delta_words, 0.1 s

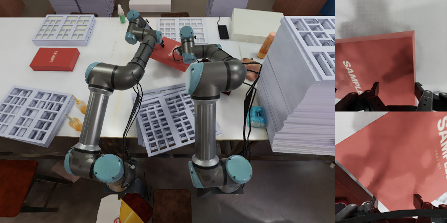R 159 888 1001, 19 88 43, -48 -30 82, 71. L -66 881 1092, 50 85 17, -73 31 61, 72. Camera 984, -1 86 51, 100 1 0

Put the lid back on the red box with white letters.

R right 3 up 21 near 3 tipaway 1 open 1 L right 9 up 21 near 5 tipaway 0
